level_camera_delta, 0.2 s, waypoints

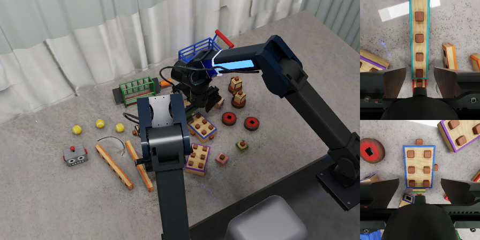R 56 972 725, 0 100 -1, -76 -1 -65, 83. L -51 975 526, -1 100 0, -97 -1 -24, 45. Camera 1037, 0 81 59, 100 1 0

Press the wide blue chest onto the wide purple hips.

R502503499500500499501 L500500500500500500501
